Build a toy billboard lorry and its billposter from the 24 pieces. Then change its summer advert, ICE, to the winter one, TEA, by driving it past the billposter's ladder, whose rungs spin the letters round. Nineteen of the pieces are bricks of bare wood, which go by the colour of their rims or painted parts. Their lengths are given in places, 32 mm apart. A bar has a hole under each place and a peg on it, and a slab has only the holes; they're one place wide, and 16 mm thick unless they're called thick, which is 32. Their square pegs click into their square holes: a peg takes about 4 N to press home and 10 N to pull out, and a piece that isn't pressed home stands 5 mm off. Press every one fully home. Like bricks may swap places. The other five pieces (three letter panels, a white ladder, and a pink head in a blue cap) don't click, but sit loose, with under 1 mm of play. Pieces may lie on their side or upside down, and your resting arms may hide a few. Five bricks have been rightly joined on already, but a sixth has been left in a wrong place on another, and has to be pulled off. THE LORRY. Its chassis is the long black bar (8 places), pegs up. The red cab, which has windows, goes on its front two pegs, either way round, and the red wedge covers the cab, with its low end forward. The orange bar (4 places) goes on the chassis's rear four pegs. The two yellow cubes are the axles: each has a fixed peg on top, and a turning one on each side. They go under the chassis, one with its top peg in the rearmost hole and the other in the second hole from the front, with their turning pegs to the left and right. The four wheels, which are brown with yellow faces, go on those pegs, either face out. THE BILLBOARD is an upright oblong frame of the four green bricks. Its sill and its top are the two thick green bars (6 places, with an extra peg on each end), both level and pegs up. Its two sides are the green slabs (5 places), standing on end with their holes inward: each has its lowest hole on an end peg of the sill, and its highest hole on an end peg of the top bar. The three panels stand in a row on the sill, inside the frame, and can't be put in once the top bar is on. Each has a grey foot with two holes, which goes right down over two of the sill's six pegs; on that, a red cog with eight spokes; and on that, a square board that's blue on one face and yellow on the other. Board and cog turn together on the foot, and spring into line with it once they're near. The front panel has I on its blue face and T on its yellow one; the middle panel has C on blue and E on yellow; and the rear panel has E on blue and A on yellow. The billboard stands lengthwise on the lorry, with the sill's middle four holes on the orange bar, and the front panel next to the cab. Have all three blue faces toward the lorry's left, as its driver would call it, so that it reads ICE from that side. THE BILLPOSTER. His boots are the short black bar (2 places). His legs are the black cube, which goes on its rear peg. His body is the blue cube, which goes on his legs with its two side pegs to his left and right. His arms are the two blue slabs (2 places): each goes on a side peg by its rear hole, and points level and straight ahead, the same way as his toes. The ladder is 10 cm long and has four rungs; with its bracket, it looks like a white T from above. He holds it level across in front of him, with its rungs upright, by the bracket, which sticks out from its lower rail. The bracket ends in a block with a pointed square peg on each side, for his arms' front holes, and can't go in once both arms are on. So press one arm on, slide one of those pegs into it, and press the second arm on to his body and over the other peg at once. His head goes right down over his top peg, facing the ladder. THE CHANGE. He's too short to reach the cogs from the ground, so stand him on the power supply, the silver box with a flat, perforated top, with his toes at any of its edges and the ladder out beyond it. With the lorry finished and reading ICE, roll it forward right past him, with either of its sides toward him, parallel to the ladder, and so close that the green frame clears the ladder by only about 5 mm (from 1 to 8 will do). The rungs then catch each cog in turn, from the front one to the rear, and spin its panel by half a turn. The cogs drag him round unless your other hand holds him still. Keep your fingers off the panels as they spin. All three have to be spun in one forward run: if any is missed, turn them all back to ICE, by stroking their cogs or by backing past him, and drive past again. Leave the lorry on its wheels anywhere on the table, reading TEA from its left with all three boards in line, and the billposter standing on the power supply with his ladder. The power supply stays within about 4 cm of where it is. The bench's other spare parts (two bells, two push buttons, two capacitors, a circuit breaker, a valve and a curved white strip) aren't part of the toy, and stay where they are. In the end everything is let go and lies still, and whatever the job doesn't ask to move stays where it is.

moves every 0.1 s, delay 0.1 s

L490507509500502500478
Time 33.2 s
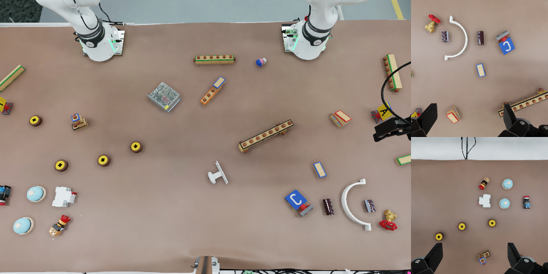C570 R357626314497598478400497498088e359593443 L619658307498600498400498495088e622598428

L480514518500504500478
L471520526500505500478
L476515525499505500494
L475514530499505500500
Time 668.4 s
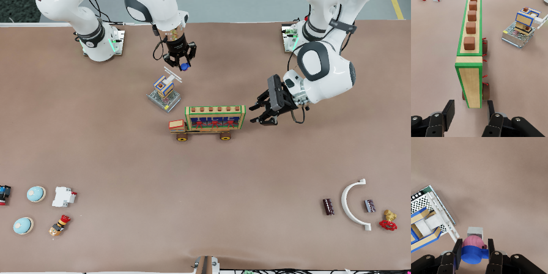C570 R471716409514599493590490542038e370591461 L537715352431572498498501600048e613594441

R480479482487486495490
R477479482485485494490
R475478480483483494490
R471478477480481493490
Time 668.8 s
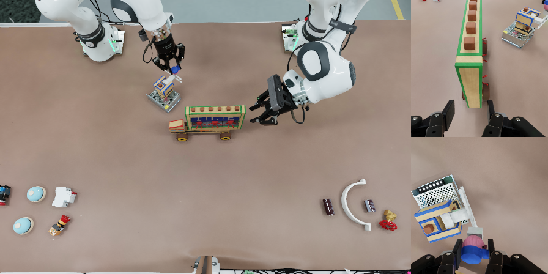C570 R461716405518597484582494557038e362590465 L537715352431572498498501600048e613594441

R467478476479481493490
R478477482483486494490e461502514
R481478484484488495490e466503512
R487478485485490495490
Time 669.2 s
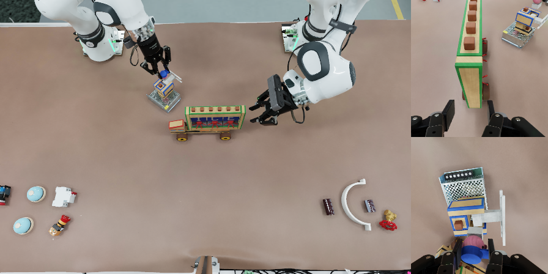C570 R449716400525593472570503571038e354590470 L537715352431572498498501600048e613594441

R492479486487491495490
R495480486489493495490
R500484486491496495490
R505486487493498496490e499500499
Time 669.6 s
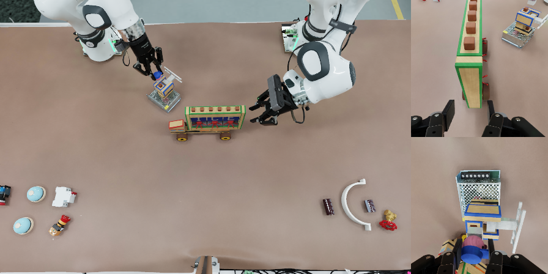C570 R443717399530589466563509577038e350591472 L537715352431572498498501600048e613594441

R508488488494499497490e503499496
R511490488496501496490
R513491486497501496490
R512494485497501496490
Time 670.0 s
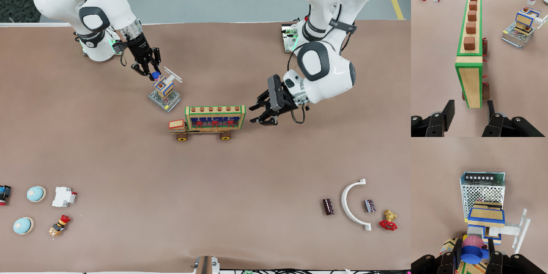C570 R441718399531588464561511578038e351590473 L537715352431572498498501600048e613594441

R513496485497501497490
R514494486498501497490
R515492486498501497490
R516488487498501497490
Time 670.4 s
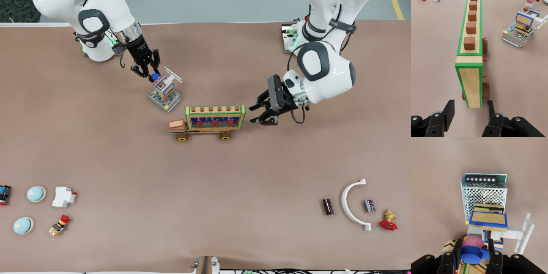C570 R440721399531588463561511578038e354590473 L537715352431572498498501600048e613594441

R516486486497501497490
R516485486497501497490
R516485485497501497490
R515486486498501498490
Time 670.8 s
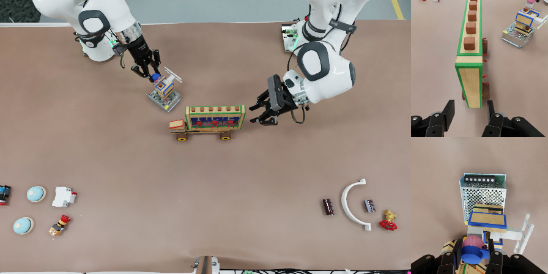C570 R441720399532587463561511578038e354590472 L537715352431572498498501600048e613594441

R512490488
R508495493
R503500498
R500503501
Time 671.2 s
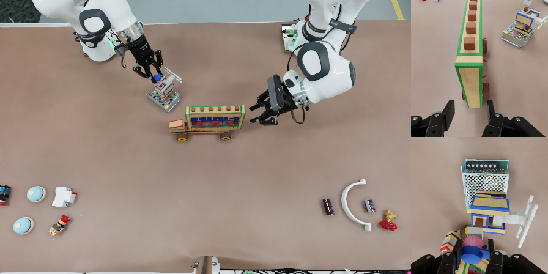C570 R445717395534586461562511578038e355590472 L537715352431572498498501600048e613594441

R499502502
R498501502
hold
hold
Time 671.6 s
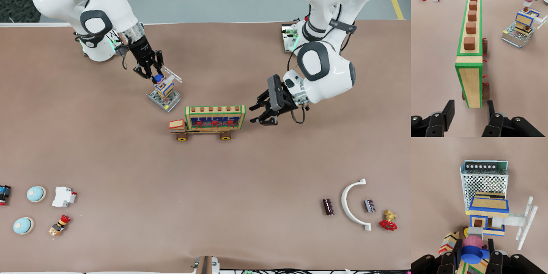C570 R445718395533586462562511578038e355590470 L537715352431572498498501600048e613594441

hold
R499498500
R499498500
R499498500
R499498500
R500501500499502500490
R500504501499504500490
R500503500499504500490
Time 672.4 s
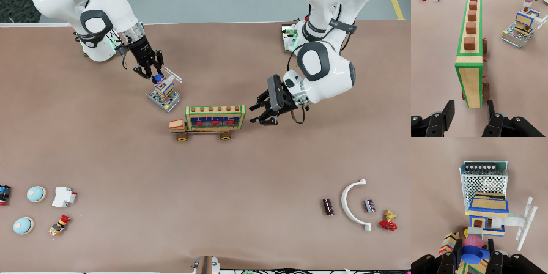C570 R445718396532586461563511577038e356590471 L537715352431572498498501600048e613594441

R499503498
R499501497
R499501497
R500501497
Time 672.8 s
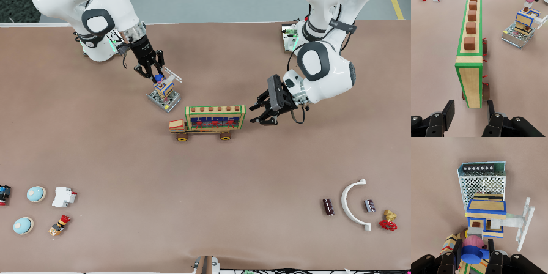C570 R445718396531586460565511575038e357590472 L537715352431572498498501600048e613594441

R500501497
R500501498
hold
hold
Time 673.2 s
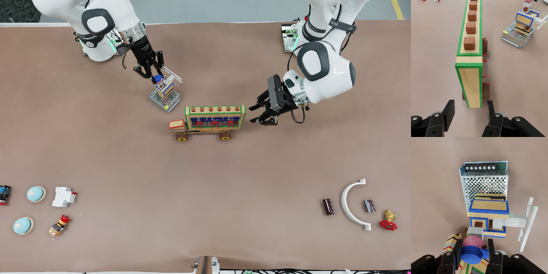C570 R444718395531586459565512575038e358590472 L537715352431572498498501600048e613594441

R502501501
R502501501
R502501501
hold
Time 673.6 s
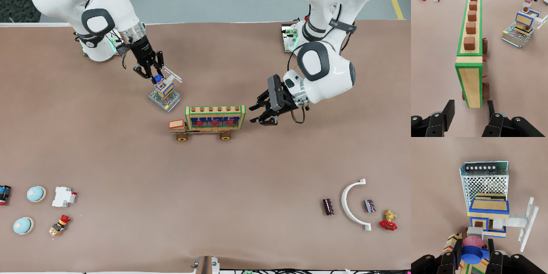C570 R444718395531586459565512575038e358590472 L537715352431572498498501600048e613594441

hold
hold
R500502500
R500503500
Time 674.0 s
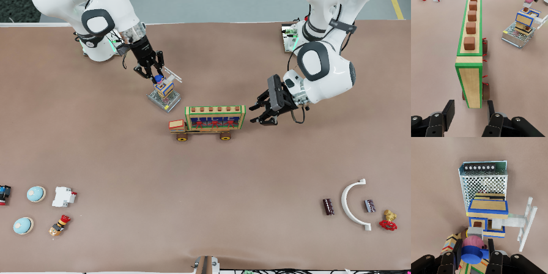C570 R445719396531586460565511575038e358590472 L537715352431572498498501600048e613594441

R500502500
hold
hold
hold
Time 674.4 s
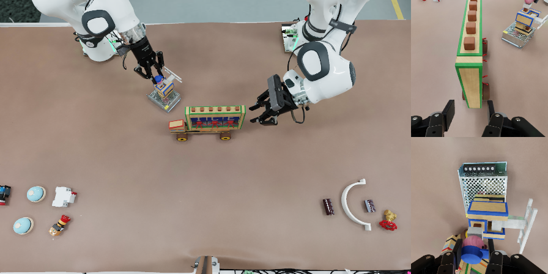C570 R445719396531586460565511575038e359590472 L537715352431572498498501600048e613594441

R501499499
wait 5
R500502500
R501503500
R501503500
R501502499
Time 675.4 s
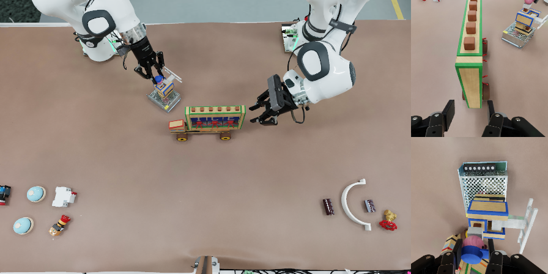C570 R445720396531586460565512575038e360590472 L537715352431572498498501600048e613594441

hold
hold
hold
R501500501
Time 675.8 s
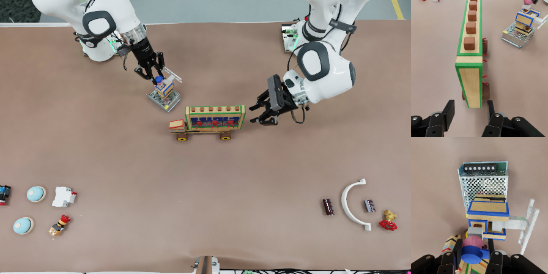C570 R445720395531586460565512575038e361590471 L537715352431572498498501600048e613594441

R501502502
R501502501
hold
hold
hold
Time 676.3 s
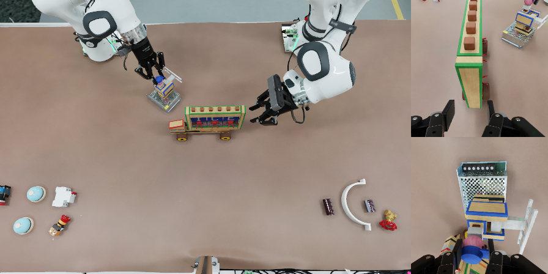C570 R445720396531586460565512575038e362590471 L537715352431572498498501600048e613594441

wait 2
R500501500
R500502500
R500503500
R500504500
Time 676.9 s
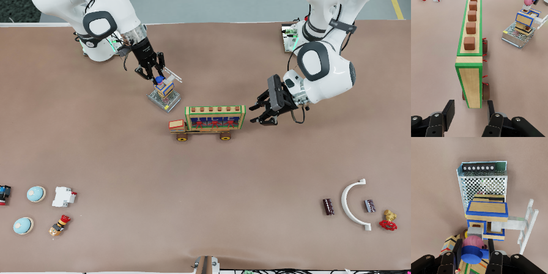C570 R445720395532586460565512575038e362590471 L537715352431572498498501600048e613594441

R500506501
R499507501
R499507501
R500505500
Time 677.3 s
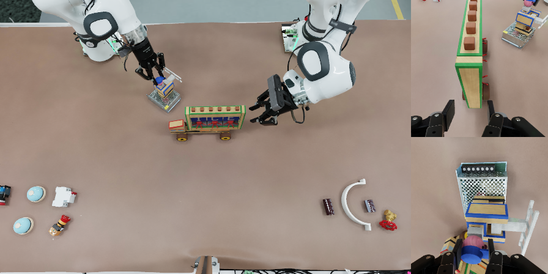C570 R445722396531586460565512575038e365590471 L537715352431572498498501600048e613594441

R500503500e501500494
Re498500494
R500500499
hold
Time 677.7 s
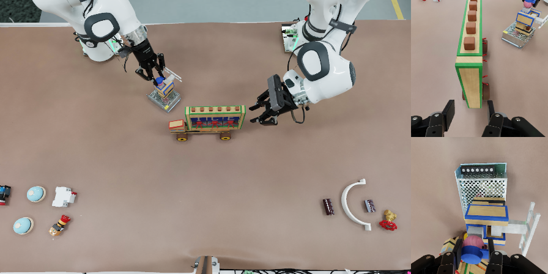C570 R445723396532586460565511575038e366590470 L537715352431572498498501600048e613594441

hold
hold
hold
hold
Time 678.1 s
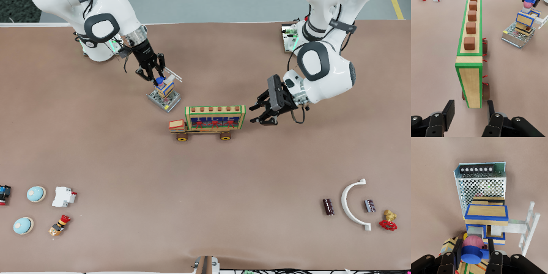C570 R445723396532586460565510575038e366590469 L537715352431572498498501600048e613594441

hold
hold
hold
hold
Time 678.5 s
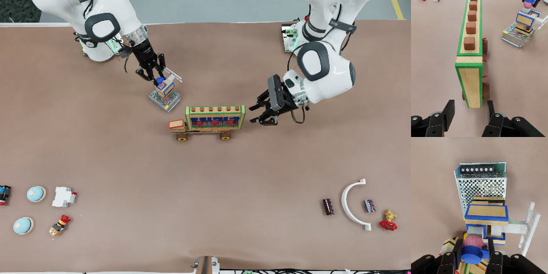C570 R445723396532586460565511575038e365590469 L537715352431572498498501600048e613594441

R499500500500499501490
R499501500499498501490
hold
hold
R499501500500500500516
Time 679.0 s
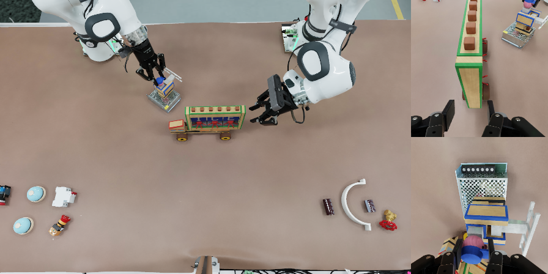C570 R445723396531586460564512576038e365590469 L537715352431572498498501600048e613594441

R499501500500500499516
R499501500501500499516
R499501500501500499513
R506486499 L499488500500500500518
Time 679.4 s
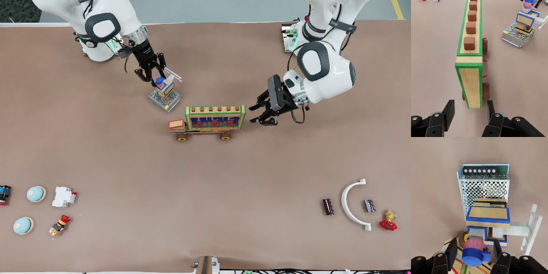C570 R445723395531586460564513576054e365590469 L537715352431572498498501600048e613594441

R511474498 L498476500500500500518
R511464494502502500500e448500502 L496465500500500500517
R506461496504504502500e442501503 L496455502500500499505
R491468494507510504535 L498451505
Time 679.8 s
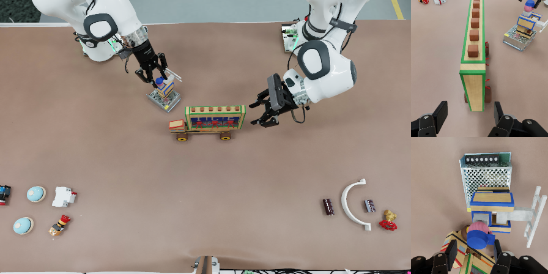C570 R448717391530587460565512575054e359590467 L536710351430571497498502600066e614593443

R479475489510515504535 L500450506
R469485484512519505535 L501451507
R465493481513521506523 L501453507
R465497480513522507510 L497457506502501497500
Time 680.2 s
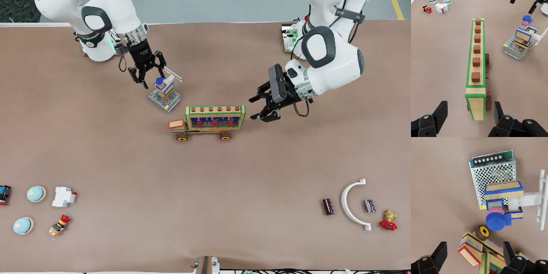C570 R440712384519591463578509562088e350590467 L534697351430571497498502600066e614591451

R468499481513522507500 L493460506502501495500
R470499484513522507500e500500487 L489463505502500494500
R472501485514523507500e505500485 L485465505502500494500
R475503491516523506500 L478474505502500493500
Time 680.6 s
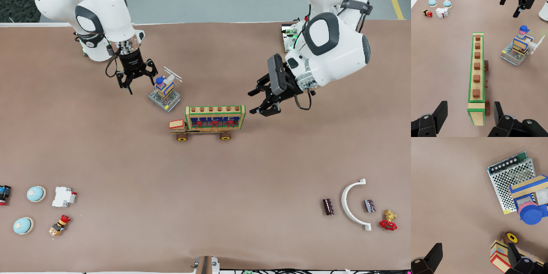C570 R428711376504595470590510543088e349590466 L530687351432573497498502600066e614591455

R478504497518523505500 L472483505502500492500
R483505504519522503500 L468491504502500491500
R486504508520522502500 L465496501501500491500
R489504513521522501500 L463499496501499491500
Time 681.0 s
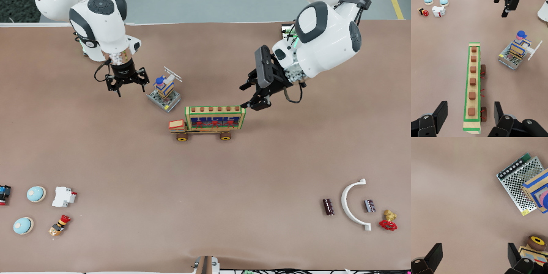C570 R420711374495599485597508523088e351590463 L521682354437578499499501600066e613591455

R492503516521521501500 L461502493501499491500
R496502518522521500500 L461503491501499491500
R499502520522520499500 L460502490501499492500
R503501521523520498500 L465511490501499493500
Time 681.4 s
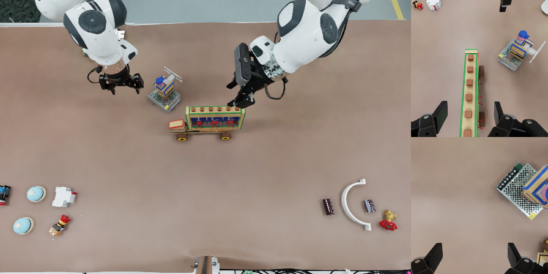C570 R415711376493600504600507503088e354590460 L510683354445583499499501600066e610592450

R506501522523519497500 L471519490501499495500
R510500523523519496500 L476527491501499495500
R513500524523518496500 L479532491500499496500
R517499524524518495500 L484522492500499497500
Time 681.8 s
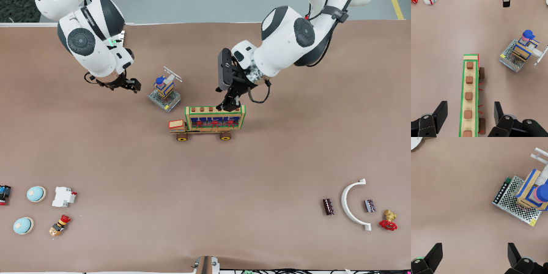C570 R414712381499597524599505484088e358591456 L503690354449586499499500600066e608594443

R520498524524518494500 L489511493
R525500520524517492500 L494501494
R528502518523517490500 L498496494
R532508513522516488500 L499495495
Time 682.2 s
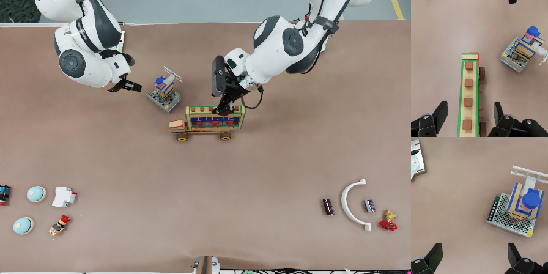C570 R417712385509591541595505468088e363592451 L500694353449586500500500600066e607595438

R533513509521515485500 L499497496
R534518506521514484500 L500499498
R534520503520513483500
R527514501515508487500 L502502499
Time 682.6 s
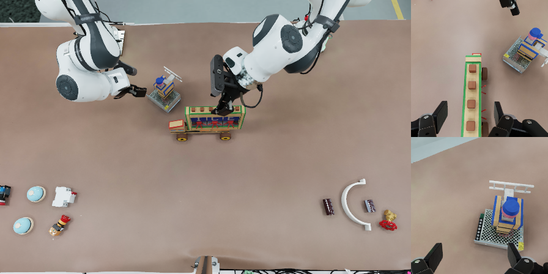C570 R424717388528579554588502452088e371594444 L500692352450586498499501600066e607595438

R526512499514507488500 L501502499
R528508500513507488500
R529505500513508487500
R524502500509505489500
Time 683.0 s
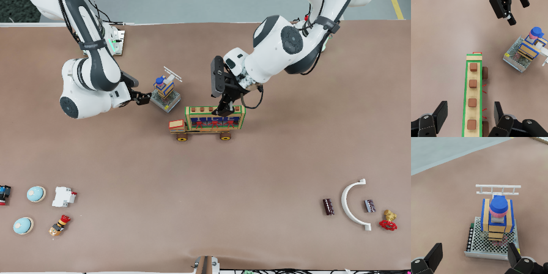C570 R429723388539569561583502444088e379599436 L500693352450587499498501600066e607596438

R522502500508504489500
R522499500507504490500e507511483
R522498501508504490500e504510483
R521498500507504490500
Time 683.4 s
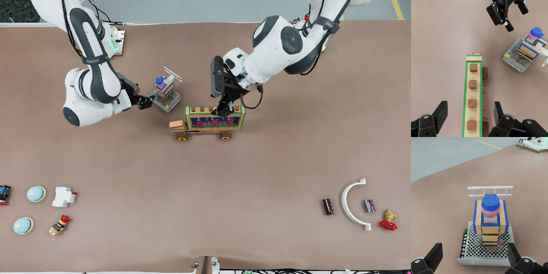C570 R432726388545562564580503440088e383602431 L500693352450586499498501600066e607596438

R521497500507504490500
R521498500507504490500
R521498500506503490500
R518496500504502491500
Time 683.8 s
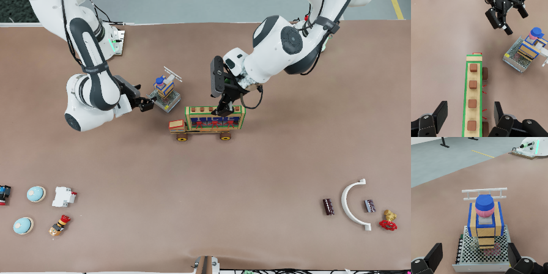C570 R434728388550556566578504437088e384605427 L500693352450586499498501600066e607596438

R516495500503501492500
R514492500502501493500
R514490500501501493500
R514490500501501493500
